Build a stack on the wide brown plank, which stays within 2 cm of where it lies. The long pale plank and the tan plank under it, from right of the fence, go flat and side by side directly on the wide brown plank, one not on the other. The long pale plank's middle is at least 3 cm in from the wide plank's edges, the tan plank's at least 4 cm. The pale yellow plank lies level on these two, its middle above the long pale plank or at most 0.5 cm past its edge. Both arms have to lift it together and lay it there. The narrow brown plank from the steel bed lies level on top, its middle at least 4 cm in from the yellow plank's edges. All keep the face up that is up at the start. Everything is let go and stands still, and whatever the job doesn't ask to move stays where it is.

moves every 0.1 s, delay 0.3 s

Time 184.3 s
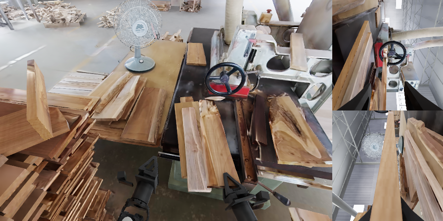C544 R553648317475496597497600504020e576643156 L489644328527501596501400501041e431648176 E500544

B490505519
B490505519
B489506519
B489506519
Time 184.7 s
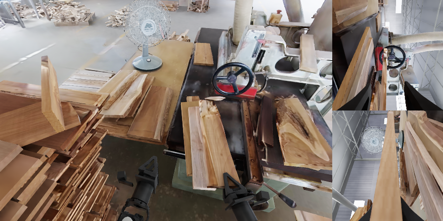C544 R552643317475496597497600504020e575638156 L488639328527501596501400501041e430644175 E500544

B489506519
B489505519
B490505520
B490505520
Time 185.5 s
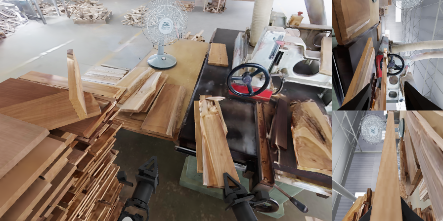C544 R550647318476496597497600504020e572642157 L487643329528501596501400501041e428648177 E500544

B489505519
B489505519
B489505519
B489505519
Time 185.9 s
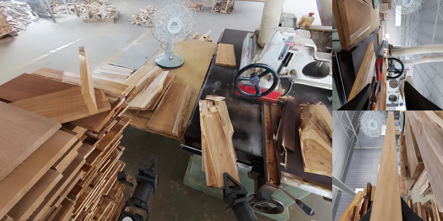C544 R550647317475496597497600504020e573642156 L486643328527501596501400501041e428648176 E500544

B489504519
B489504519
B489504519
B489504519
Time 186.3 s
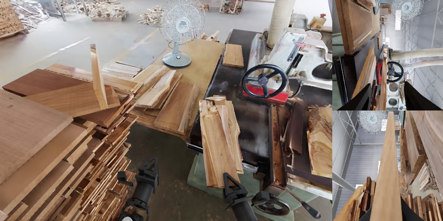C544 R555647314476496597497600504020e577641153 L492642326528501596501400501041e432647174 E500544

B489503519
B489503519
B492502513
B494501508
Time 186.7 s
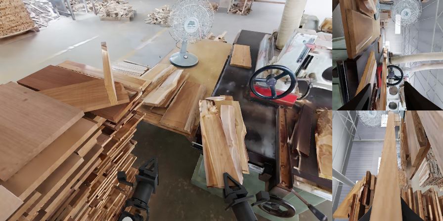C544 R551645318476496597497600504020e573640157 L487641330528501596501400501041e428645178 E500544

hold
hold
hold
hold
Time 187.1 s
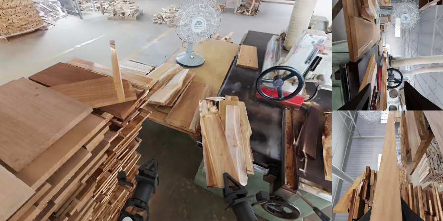C544 R554646317476496597497600504020e575641156 L490642329529501596501400501041e430646178 E500544

E420491
E420491
E452494
hold
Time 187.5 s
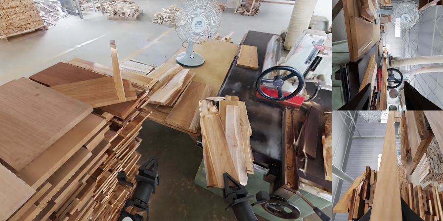C544 R554646317476496597497600504020e575641156 L490642329529501596501400501041e430646178 E496543

hold
hold
R491501512500502500490
R481503523500504500490
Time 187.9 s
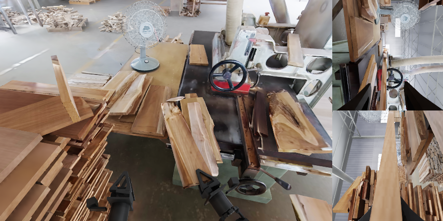C542 R532646325451496587496600503020e594642176 L467642319502501600501400501041e450646157 E484542

R474503531500505501490
R482497522501504501490
R484497522502504501490
R481501525501505500490e487511526
R477505531500506500490e484513533
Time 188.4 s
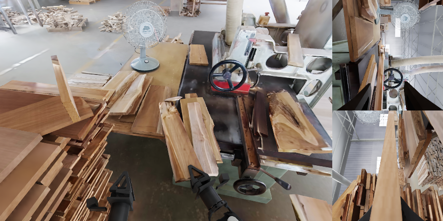C542 R524648333455496589496600502020e587646182 L467642319502501600501400501041e450646157 E484542

R482499522
R483496522502502500490
R480500525502504500490
R474504530501505500490e483509535
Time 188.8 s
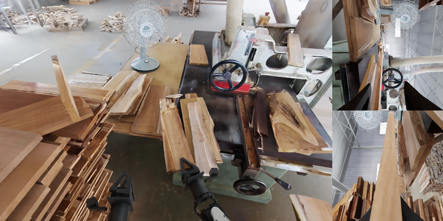C542 R517650342461496592496600503020e580650192 L467642319502501600501400501041e450646157 E484542

R480499521501503500490e496507529
R481495522502503499490
R483499527502504498490
R478504532501506499490e482505536
